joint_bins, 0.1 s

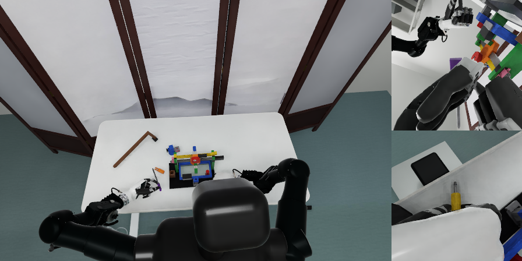R joints 85 -19 -53 84 -64 -38 23, 307 -55 28, -42 38 -83, 55 83 11, 13, tips -18 143 184, -14 176 188, -25 143 149, -46 148 144, -68 151 138. L joints -56 68 22 -101 13 1 -26, 322 209 116, 17 -98 12, 87 9 -49, 15, tips 45 122 189, 45 178 194, 49 130 149, 69 134 140, 89 138 129. Camera -104 41 1182, 57 -2 -82, -4 -100 -1

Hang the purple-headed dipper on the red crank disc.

124 124 133 128 123 132 126 0 128 128 128 128 128 128 128 128 128 128 128 128 128 128 128 132 125 127 129 117 122 125 0 128 128 128 128 128 128 128 128 128 128 128 128 128 128 128
